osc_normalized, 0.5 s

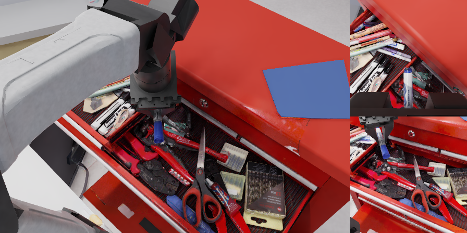R 258 68 122, 32 29 -90, 69 -73 1, 13. Camera 9 -192 605, 44 39 -81, 66 -75 0

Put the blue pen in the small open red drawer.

[-0.049, 0.402, 0.003, -0.001, -0.030, -0.533, 1.00]
